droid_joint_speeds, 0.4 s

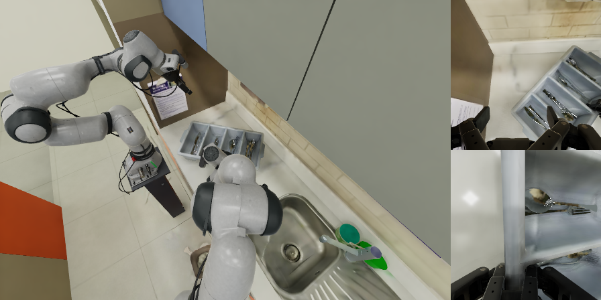R joints 41 36 14 -114 -62 168 -26, 368 155 46, 31 29 -91, 65 63 42, 23. L joints 7 -65 3 -163 -2 128 11, 351 466 393, 50 0 -86, -3 -100 -2, 89. Camera 84 -341 1009, 30 48 -82, 85 -53 0

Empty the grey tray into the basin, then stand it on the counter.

[-0.01, -0.04, 0.02, -0.04, 0.02, -0.01, -0.01, 1.00, 0.00, 0.00, 0.00, 0.00, 0.00, 0.00, 0.00, 0.00]
